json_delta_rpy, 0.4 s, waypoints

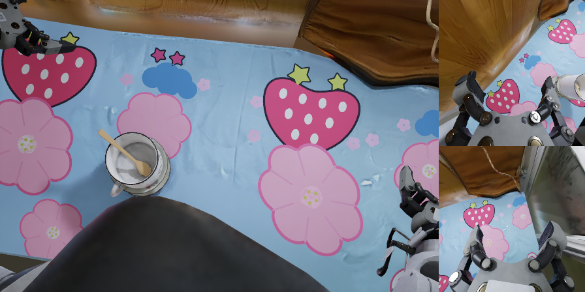R 457 -238 243, 82 13 -56, 14 -99 -3, 121. L 349 449 247, 74 -31 -60, -39 -92 0, 121. Camera 185 10 1053, 15 10 -98, 55 -84 0

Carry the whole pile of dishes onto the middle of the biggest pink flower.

{"right": {"position": {"x": -13.7, "y": 19.0, "z": -9.8}, "rotation": {"roll": -4.2, "pitch": -4.3, "yaw": 6.8}, "grip": 0.92}, "left": {"position": {"x": -7.9, "y": -5.9, "z": -8.9}, "rotation": {"roll": 3.2, "pitch": -4.5, "yaw": -6.2}, "grip": 0.92}}
